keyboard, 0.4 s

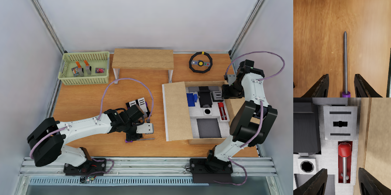R 411 827 484, -1 99 16, 100 1 2, 39. L -33 883 305, 42 91 5, 7 2 -100, 32. Camera 961, 0 86 50, 100 0 0

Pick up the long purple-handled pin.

-
